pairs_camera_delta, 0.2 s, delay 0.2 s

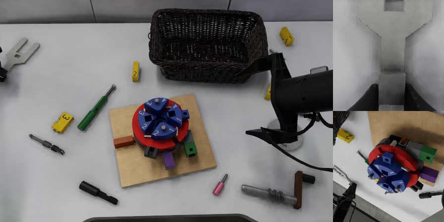R 148 -14 569, -55 9 83, 17 98 0, 99. L -447 -97 837, 10 29 95, 91 36 -20, 20. Camera 698, 1 -50 -87

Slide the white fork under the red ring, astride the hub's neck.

R: rotation rx=-0.1 ry=-0.1 rz=-0.1 grip=+1 | L: position x=+14 y=-14 z=-33 rotation rx=+0.4 ry=+1.6 rz=+2.0 grip=-20
